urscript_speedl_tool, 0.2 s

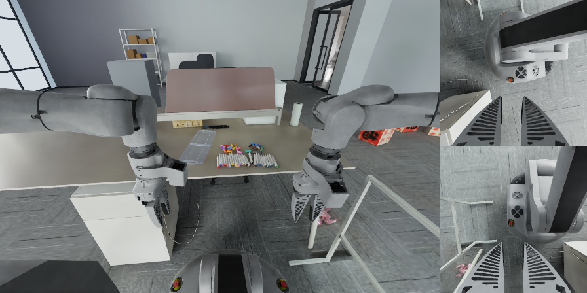R 253 471 369, 0 100 1, -100 0 1, 40. L -182 456 363, 0 100 0, -10 0 -99, 40. Base. Camera 568, -1 50 87, 100 1 0

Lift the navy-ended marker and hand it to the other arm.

speedl(in_tool([0.000, 0.000, 0.000, 0.00, 0.00, 0.00]), a=5) # right
rq_move(170) # right
speedl(in_tool([0.000, 0.000, 0.000, 0.00, 0.00, 0.00]), a=5) # left
rq_move(169) # left
set_base([0.051, 0.000, 0.00])
